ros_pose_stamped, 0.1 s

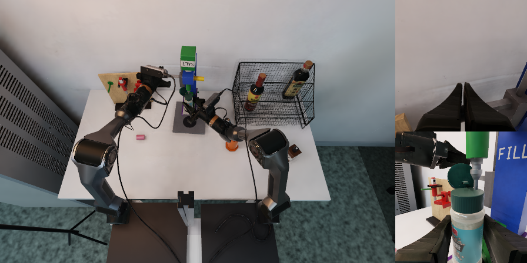R 426 24 207, 66 75 3, 75 -66 2, 37. L 530 141 287, 93 -32 -17, -33 -94 0, 0. Camera -110 0 965, 46 -2 -89, 0 -100 2
right_pose: {position: {x: 0.4257, y: 0.0244, z: 0.2068}, orientation: {x: -0.630, y: -0.294, z: -0.658, w: 0.288}}
right_gripper: {position: 0.0375}
left_pose: {position: {x: 0.5300, y: 0.1406, z: 0.2867}, orientation: {x: 0.755, y: -0.129, z: 0.634, w: 0.106}}
left_gripper: {position: 0.0000}

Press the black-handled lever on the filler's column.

right_pose: {position: {x: 0.4329, y: 0.0227, z: 0.1923}, orientation: {x: -0.640, y: -0.297, z: -0.648, w: 0.286}}
right_gripper: {position: 0.0219}
left_pose: {position: {x: 0.5300, y: 0.1405, z: 0.2867}, orientation: {x: 0.755, y: -0.129, z: 0.634, w: 0.106}}
